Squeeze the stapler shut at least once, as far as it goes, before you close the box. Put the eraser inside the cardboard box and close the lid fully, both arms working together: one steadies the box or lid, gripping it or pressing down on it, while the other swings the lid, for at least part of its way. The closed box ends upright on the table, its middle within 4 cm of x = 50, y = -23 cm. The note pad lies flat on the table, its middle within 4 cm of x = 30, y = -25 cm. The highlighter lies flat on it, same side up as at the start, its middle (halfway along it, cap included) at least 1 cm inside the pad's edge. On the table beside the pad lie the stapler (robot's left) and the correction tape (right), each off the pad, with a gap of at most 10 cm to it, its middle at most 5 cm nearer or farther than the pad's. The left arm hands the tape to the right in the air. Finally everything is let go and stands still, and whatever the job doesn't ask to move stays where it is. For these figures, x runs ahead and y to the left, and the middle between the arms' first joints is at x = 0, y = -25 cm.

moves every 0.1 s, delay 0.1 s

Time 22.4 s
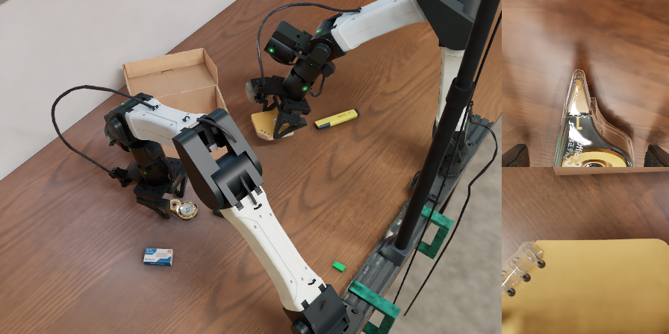C551 R508727460456589484470502595079 L456738415521597490541501591057

R491500421499452504490
R480505430499455505490
R482519455499469504490
R492530474499482503490
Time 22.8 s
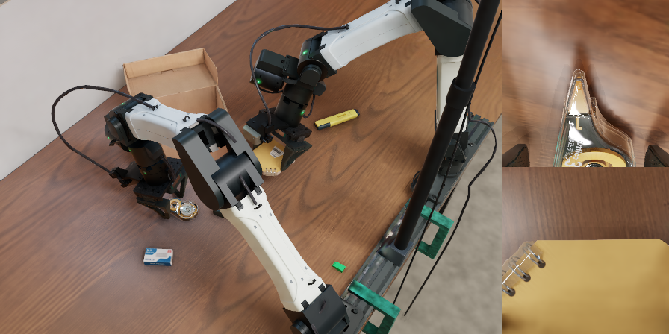C551 R505729436467588465430502571079 L456738415521597490541501591057

R498527488499491502490
R505525491499495499490
R510518491499496497490
R510512491499497498490
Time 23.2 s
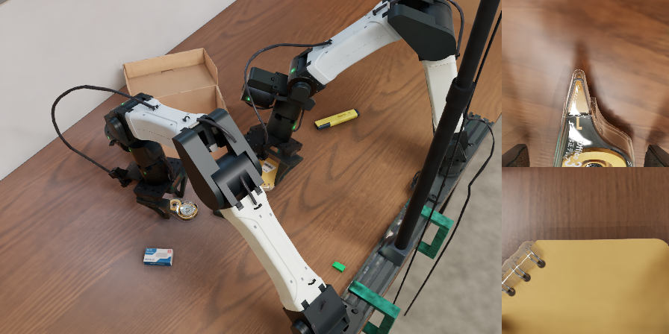C551 R502736434467587463423499564079 L456738415521597490541501591057

R508506491499498498490
R508505491498498498490
R508505492498498498490
R508505492498498498490
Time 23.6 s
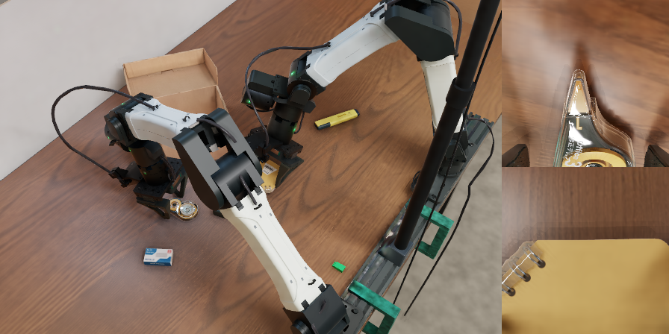C551 R502737434468587463423499564079 L456738415521597490541501591057

R506503492
R503502494
R502501497
hold
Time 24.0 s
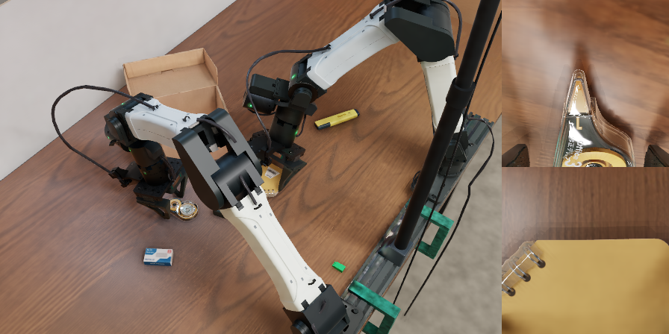C551 R504738432470587461422501562079 L456738415521597490541501591057

hold
hold
hold
R500500500500500500514 L500500500500500500460
R500500500500500500512 L500500500500500500460
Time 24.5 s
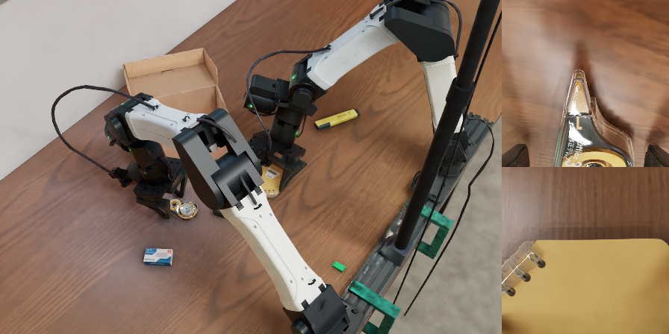C551 R504738432470587461422501562080 L456738415521597490541501591048

R500500501500500500511 L500500500500500500462
L500500500500500500462
L500500500500500500462
hold
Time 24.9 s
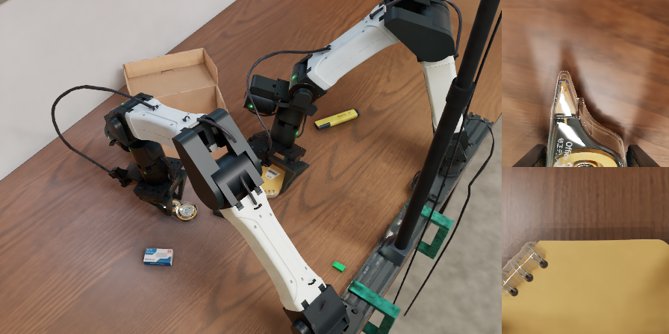C551 R504738431470587460422501562090 L456738415521597490541501591039

R498495501
R498491501
R497484501 L500490500
R495477501 L500480500
R491463502501500503500 L498470502
R488451502501500505500 L495463505503500502490
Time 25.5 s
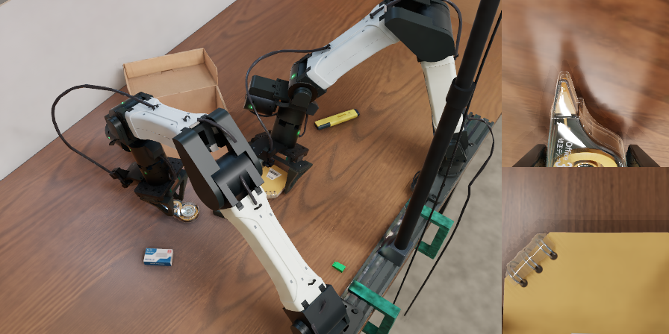C551 R506738431474588460422506562090 L457736414522597488541502591039

R484439503502500508500 L493460507504500503490
R484436503502500509500 L494461506503500502490
R492440502498508512500 L504466507502497502490
R500445502493516514500 L514471509502493502490
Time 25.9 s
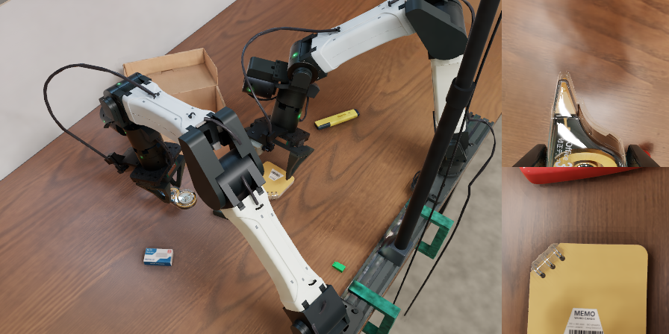C551 R505724431473588460422505562090 L456725415521597489541501591039

R515459500487527517484 L536479513501485501490
R526475499482535518484 L554485515501479500490
R535490501479541517492 L569493518501472499490
R536498503477544516500 L575498518500467497490
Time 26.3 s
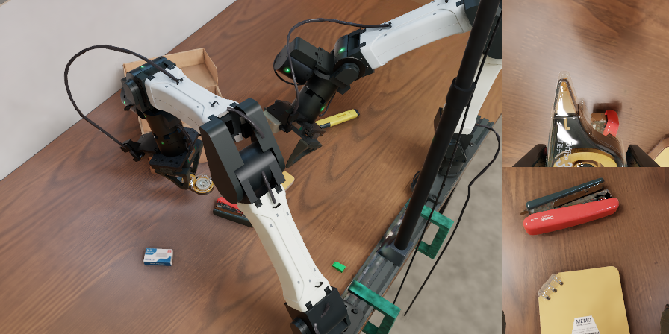C551 R509713429442572462437490577075 L468718418519598493531501595039

R531504505480540512500 L577503517499464496490
R525509507483536509500 L575505517498462496490
R513507510489527503500 L564507513498465496490
R505504513493519499500 L553507510497468496490
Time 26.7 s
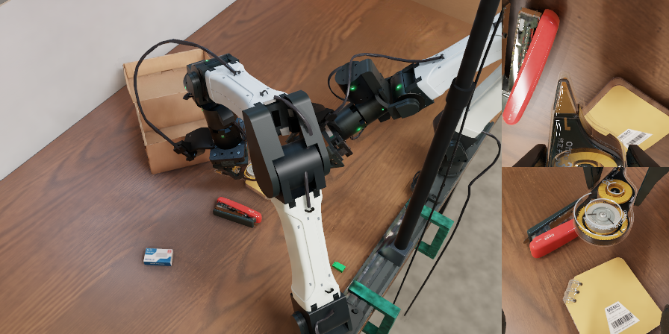C551 R519714428419552473466496594075 L493719424519598501503499600039

R498497513497513500500 L530505504497477496490
R497495510498509501500 L513503501497484497490
R498495508499507501500 L503502500498490497490
R498495507500506502500 L501502500499495498490
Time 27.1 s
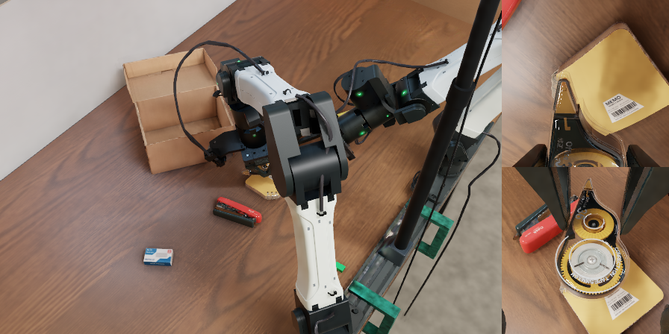C551 R520715429417552479475500597075 L503720426520598503483501599039

R498496506500505501500 L501502500500497498490
R499498503
hold
hold
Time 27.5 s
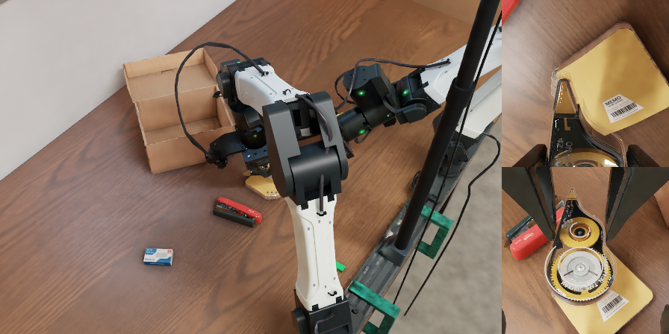C551 R520714431416551482479501598075 L504720426520598503480501598039

hold
hold
hold
hold
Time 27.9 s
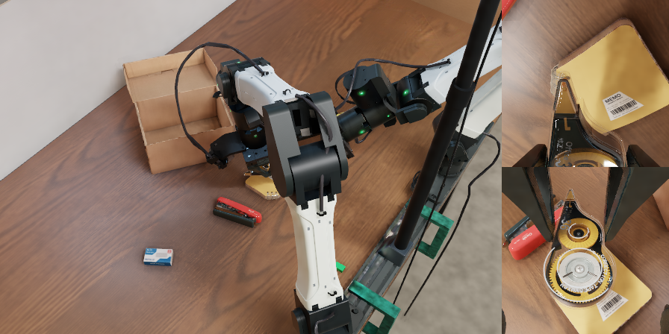C551 R520714431416551483480501598075 L504720426521598503480501598039

hold
hold
R487505496500498501500
R476511492500496501500
R473516492500497499500
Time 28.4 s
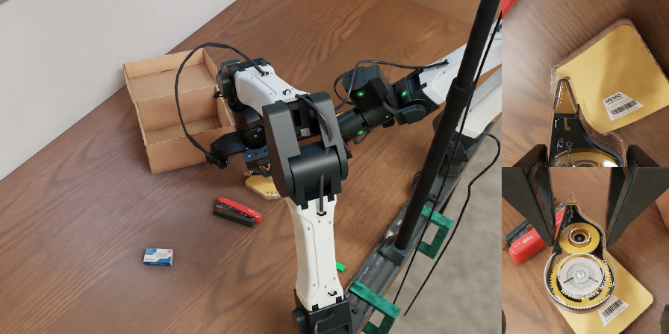C551 R518715430416551482479500598075 L504720426521598503480501598039

R474512493
R480502496
R487498499
R492495500
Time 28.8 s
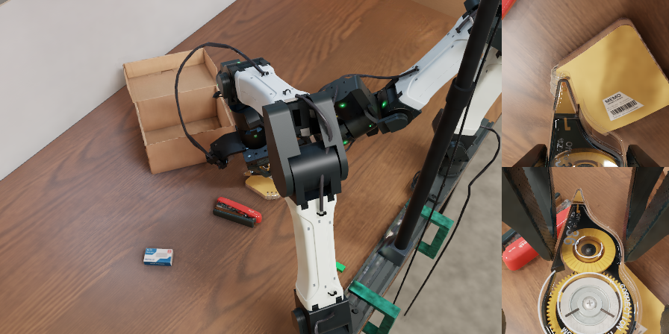C551 R512720428418553480477501597075 L504720426521598503480501598039

R492495500
R492495500
R492495501
R495496501
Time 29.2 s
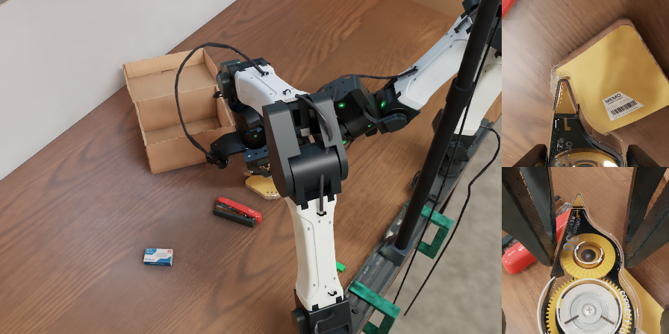C551 R511720428417552480477501597075 L504720426521598503480501598039

R497498501
hold
hold
hold
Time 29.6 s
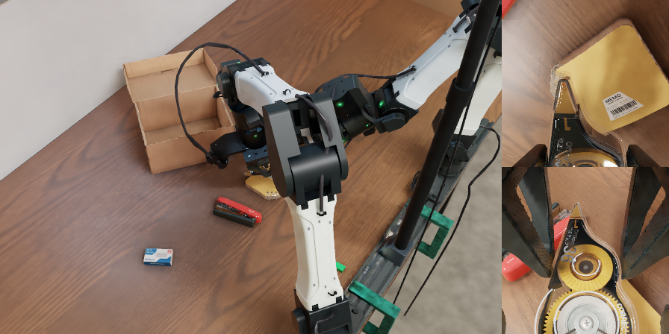C551 R510719428417551480477501597075 L504720426521598503480501598039

hold
R500500500500500500460
R500500500500500500460
R500500500500500500460
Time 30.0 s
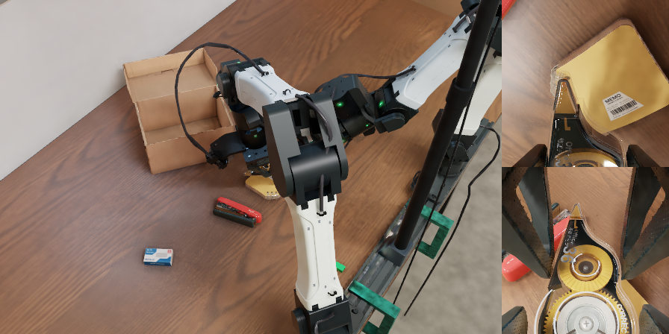C551 R510719428417551480477501597051 L504720426521598503480501598039

R500500500500500500460
R500500500500500500460
R500500500500500500460
hold
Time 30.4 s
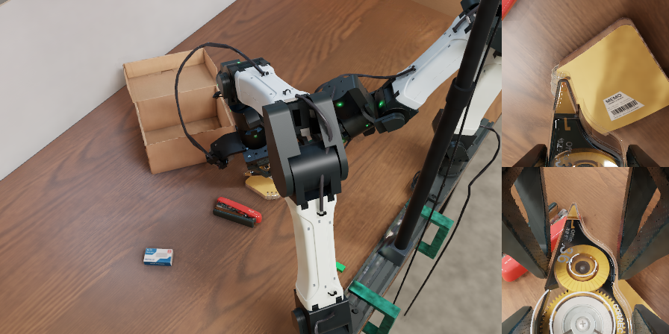C551 R510719428417551480477500597047 L504720426521598503480501598039

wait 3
L499500500500500500522
L499500500500500500522
L499500500500500500519
hold
hold
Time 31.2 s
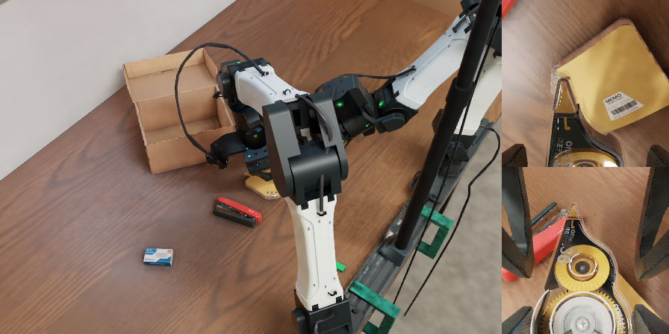C551 R510719428417551480477500597047 L504720426521598503480501598059

hold
L497486500
L494471499
L491460502
L489456506503501502500
R505500508500510500490 L481470494502503507493
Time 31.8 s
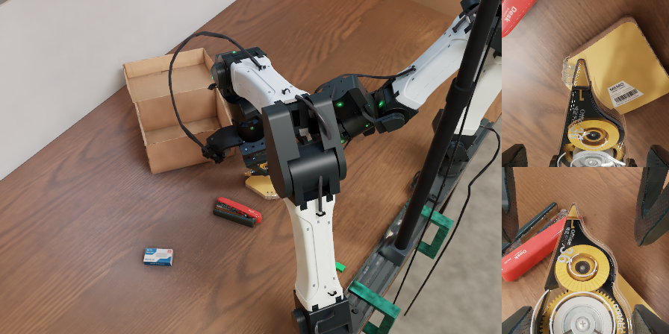C551 R510719428417551480477500597047 L503713425522597501479504598059

R510500516500519500490 L471484483501506513493
R518500527500533500490 L457493464498508521500
R526503537500543500490 L447495451495511527500
R530507545500551499490 L440500446495512530500
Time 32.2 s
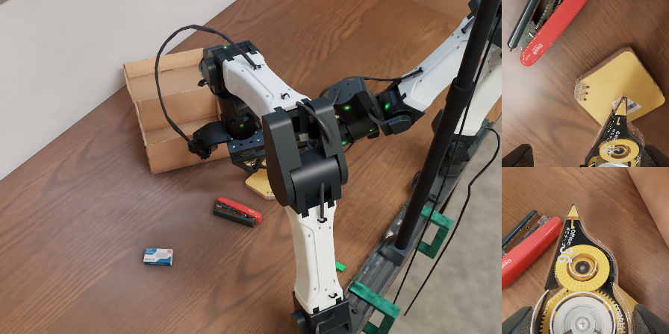C551 R512717431414550495494500600047 L494708419512599502482500598053

R533509552500556498490 L437504444494514532500
R534509555501557500490 L439513442492514532500
R532504554502557504490 L441517442491514531500
R523511545502548507490 L446525443490513529500
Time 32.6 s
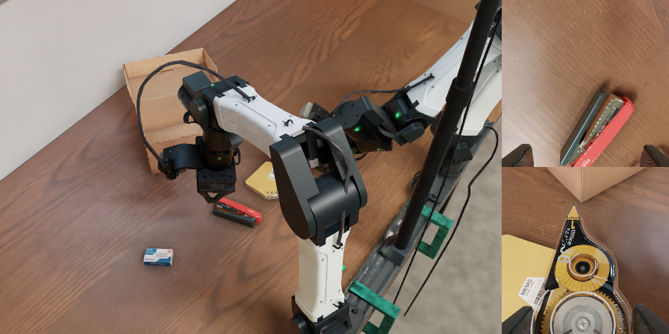C551 R521722442426556536542498591047 L474712404480598505492494599053

R517523535502539508490 L450530444490513527500
R513531524502525506490 L462529452489511521500
R509531514502515505490 L472526459489510516500
R509525509503508503490 L485514475491508510500
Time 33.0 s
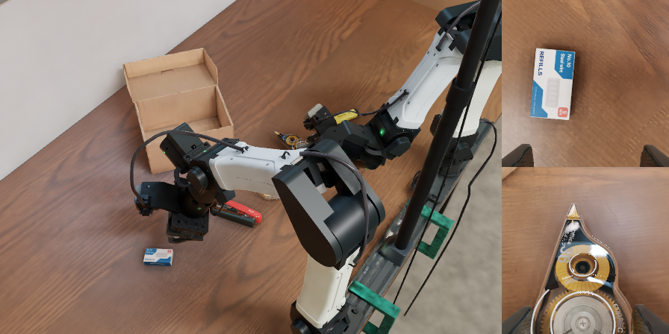C551 R524730450440554559570499572047 L459722391456590507500493600053

R514525508503505498490 L494504485492506505500
R517517507504503496490 L498497494495504503500
R516510506504502496490 L497495496497502503500
R515506506504502497490 L497496497498501503500
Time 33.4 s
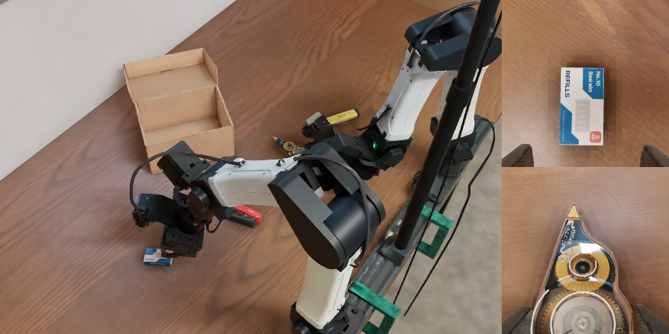C551 R523736451441552562573503568047 L455726386451587505507499600053

R514505506503502497490 L497496497498500503500
R514506506503502497490 L498497497
R514505506503501497490 L499499497
R511504505503501497490
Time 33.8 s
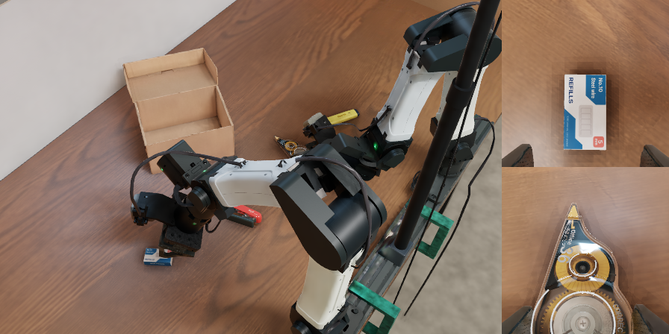C551 R524737451441551563574502567047 L455725385449586504508500600053

R508503503502500497490
R505503501
R504503500
R503503500
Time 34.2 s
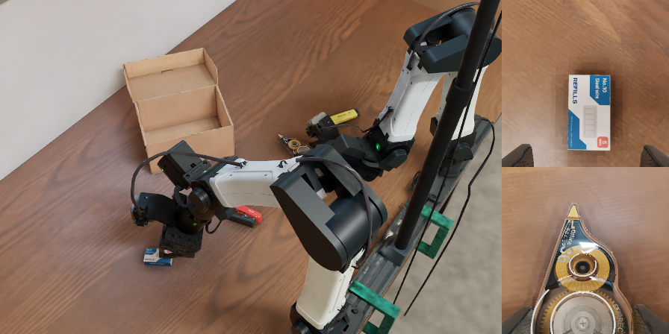C551 R526737452442550565575501566047 L455725385449586503508501600053

R502503500
R502503500
R502503500
R502503499
R502503499
R501502499
R501502499
R501502499
R500502499
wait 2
R500501500500500500519 L495511498
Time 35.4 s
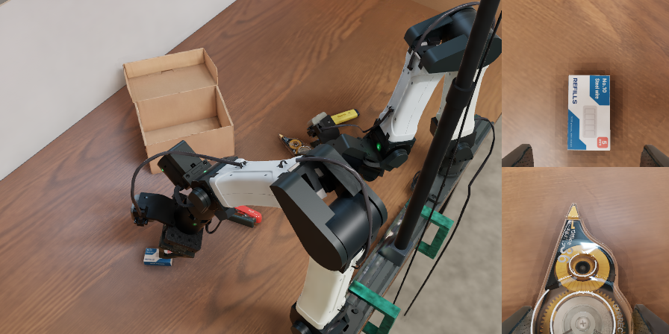C551 R526737452443550565575500566047 L455725385449586503508501600053

R500502500500500500519 L489522495
R500482500500500500516 L489531494
R495460499 L493538496496502495500
R491445498498500505500 L496535500497503495500
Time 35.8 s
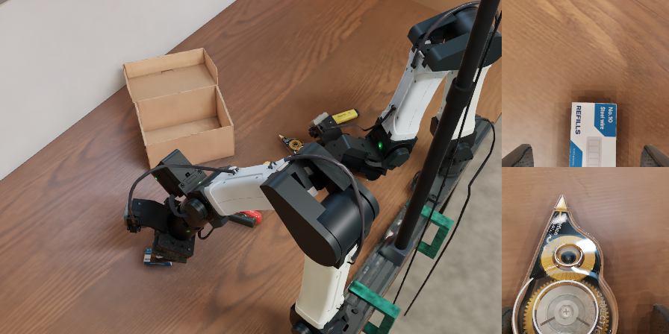C551 R530737453446554565574493567064 L450729384445584504505498600053

R480434496498501512500 L497530503498503495500
R476446496498502514500 L500522502498503495500
R479461498499502513500 L503516502498503496500
R484475499500503510500 L503511502499502497500
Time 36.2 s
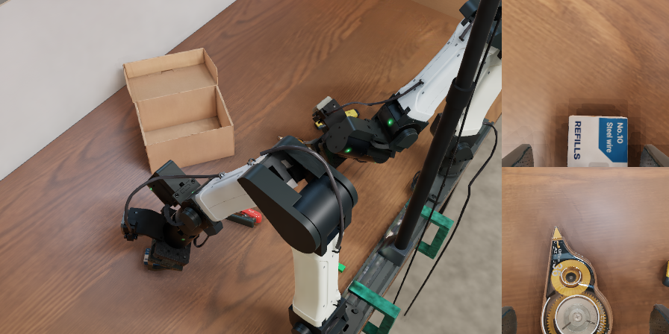C551 R531726452446556563573493568064 L448735384447584504506500600053

R485477500500503509500 L503510502499502497500
R484476500500503510500 L504511501498502496500
R484476500500503510500 L504511501498502496500
R488480501500503509500 L503508501499501497500
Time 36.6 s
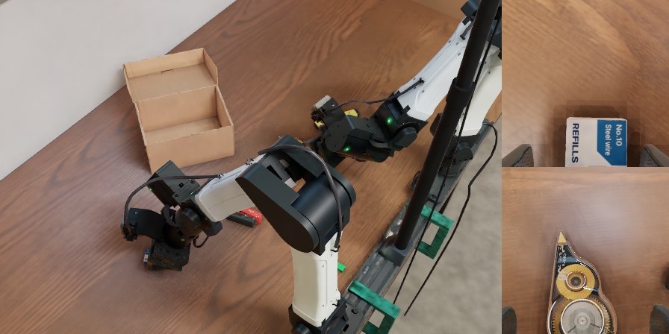C551 R529725452445555563573495568064 L448736384447585504507500600053

R493486502501503507500 L502503502
R497491502501502504500 L501501502
R498495502501502503500
R499497501
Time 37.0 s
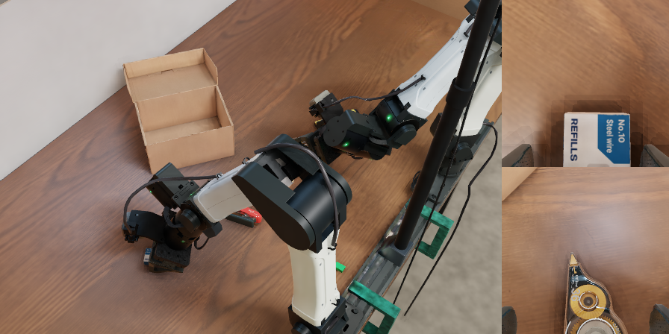C551 R527721452443552564574498567064 L448738384449586504508501600053

hold
hold
hold
L498498501
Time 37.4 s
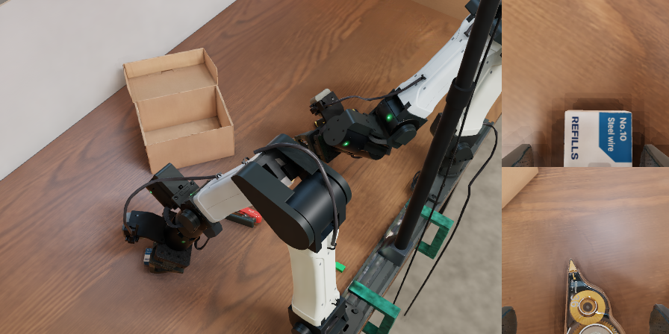C551 R527720452443551565575499566064 L449738384449586503508501600053

L498498501
L498498501
L498498502
L498498501501500501460
L498499501500500500460
L499499501500500500468
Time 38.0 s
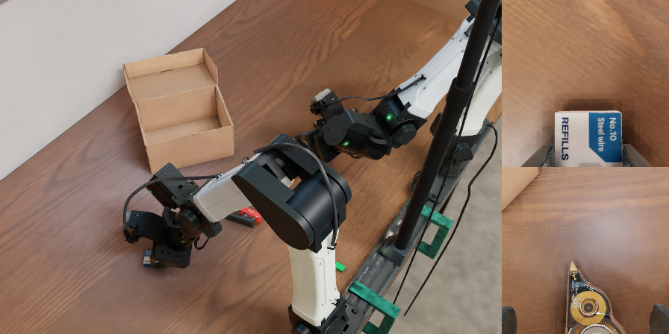C551 R527720452443550565575500566064 L449738384449586503508501600031

L499499501500500500471
L500499500500500500471
L500499500500500500471
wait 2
L500482500
L500465500
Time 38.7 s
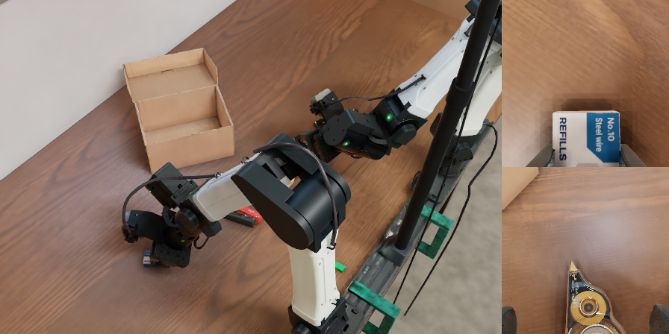C551 R527720452443550565575500566064 L449738384450587502508502600030

L497439505502501503490
L492419510505502506490
L492416526506508506490
L496423538505514505490
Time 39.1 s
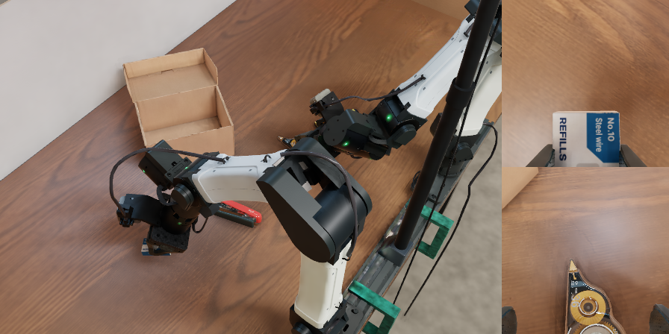C551 R527720452443551565575499566064 L449721384453588501508504600030

R505501507496491495481 L501447559503524504490
R511501513492482491481 L506467573503532503490
R519503521489469484490 L508488579500536501490
R523508520488458477500 L511502579497538498490
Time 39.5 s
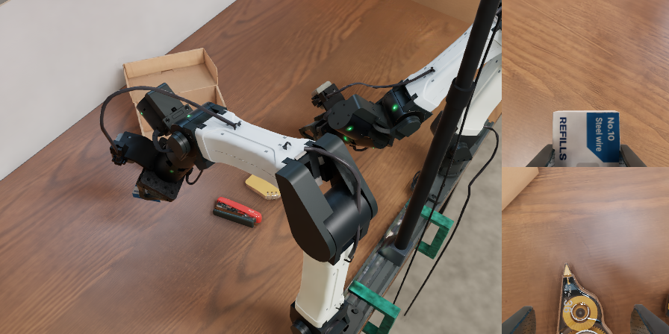C551 R529718457441555559571503570046 L448702403450585517530499595030

R524514514488448472500 L511504581497539499490
R520513505487440473500 L512501582499540500490
R510500503488436479500 L513501582499541500490
R504493505491435484500 L514502582499541500490
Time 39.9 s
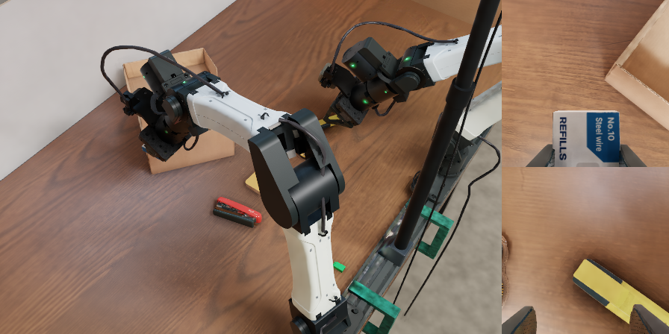C551 R542724469451580534552496586046 L450703426459586531559500581030

R506495510496436486500 L514505582499541500490
R509498517500438487500 L515506582500541500490
R509500519504447490500 L515506571501536500490
R508502520506455493500 L514505561501532501490
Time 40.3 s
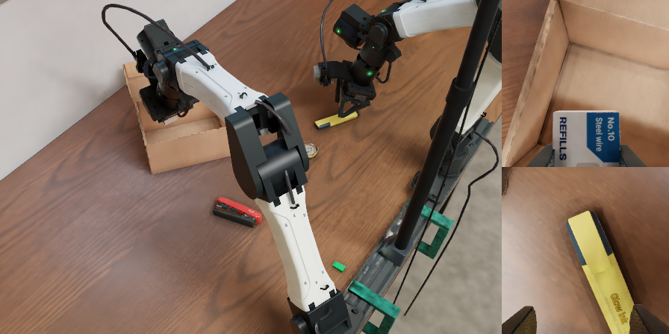C551 R548726474470595495493503600046 L452704455476587543587500549030

R506501513505469497500 L513503537501522501490
R505500508503482499500 L510501521502514501490
R503498503501490501500 L509500508501509500490
R502497502500495501500 L506499506501506500490
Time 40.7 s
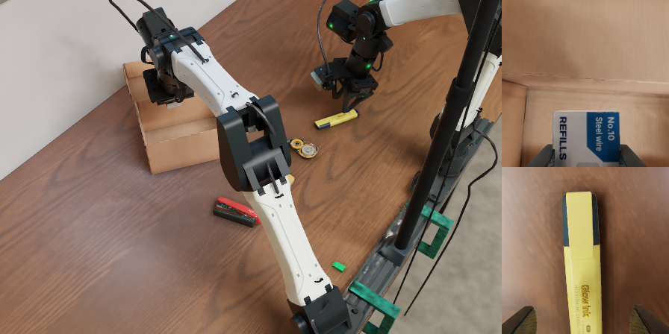C551 R549727478477597491464500593046 L454705466484587547595500532030

R502497502 L506502505501505500490
R502497502 L506504505500504499490
R501498501 L505505504
L504504503
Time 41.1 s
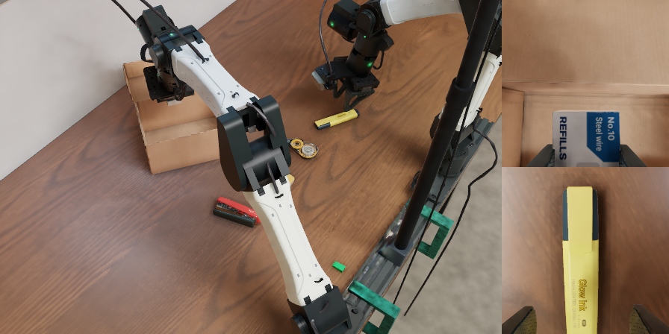C551 R550726479477597491461499592046 L454705467486586549596500529030

L503502502
L502499501
R499499499
R499499499
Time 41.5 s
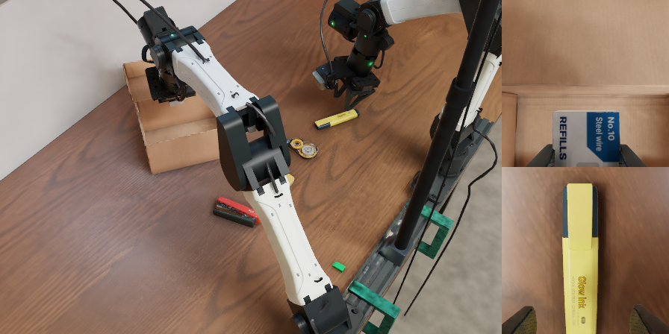C551 R550726479477597491460500592046 L455706467487586549596499527030

hold
hold
hold
hold
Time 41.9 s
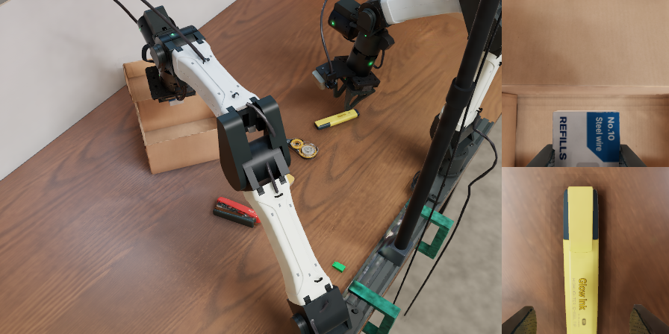C551 R550726479477597490461500592046 L455705468487586549596499527030

hold
L502515501
L503529502
R500511496 L505548499
R500521492 L506552495
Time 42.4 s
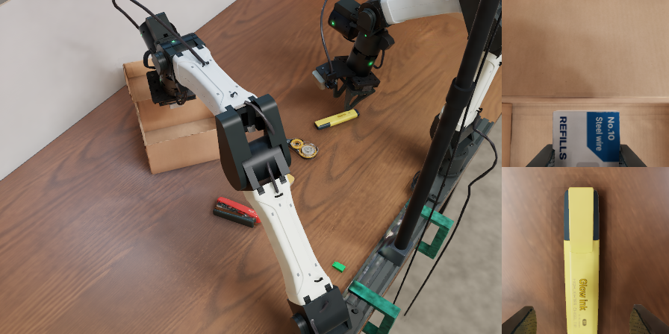C551 R550726479476597490461500592046 L455712470487586550596499526030

R500530489 L504544494
R504535485497501497500 L503539493
R502531487497501497500 L502531494
R501527489497500497500 L502528493
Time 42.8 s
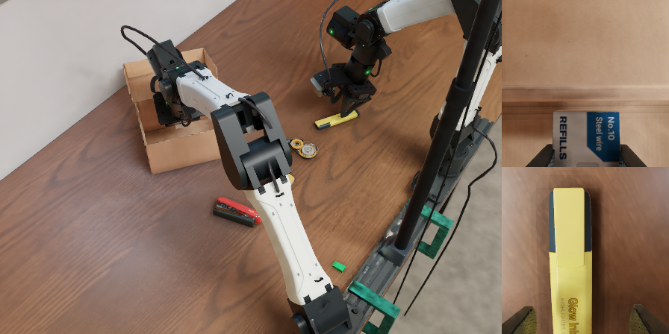C551 R549733479475596492461498592046 L456726470487586550597499526030

R502519490498500497500 L502520493
R503512489498500498500 L502516493498498499490
R503508489 L502512494498498499490
R503507490 L502511494498498499490
